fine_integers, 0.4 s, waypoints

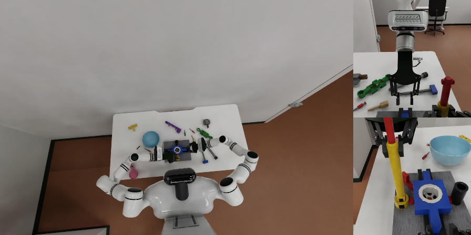R 289 -102 105, 1 70 -71, 100 -1 0, 30. L 222 7 192, -1 -87 -50, -100 1 -1, 17. Camera 74 11 1396, 36 -2 -93, -10 -100 -1
28893,-10152,10471,-17772,-17583,-7319,3013,22241,744,19202,15713,-15967,9126,1749

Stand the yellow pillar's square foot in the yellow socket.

28888,-10141,10472,-17777,-17580,-7319,3028,22269,768,18089,15664,-15998,9096,0
